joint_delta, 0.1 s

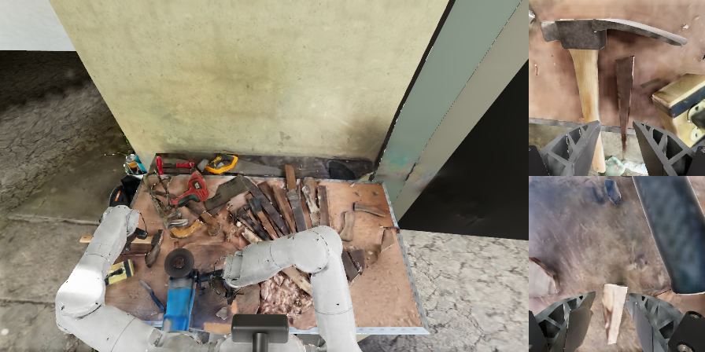R joints -145 99 138 -107 126 29 -2, 271 122 63, 2 21 -98, 100 -10 0, 36. L joints 144 26 -123 -70 -5 2 -66, 443 571 117, 10 29 -95, -99 1 -10, 32. Camera -56 -7 1174, 64 0 -77, 2 -100 1

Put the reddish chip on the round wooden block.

R510489512497500515503501 L500500500500500500500501
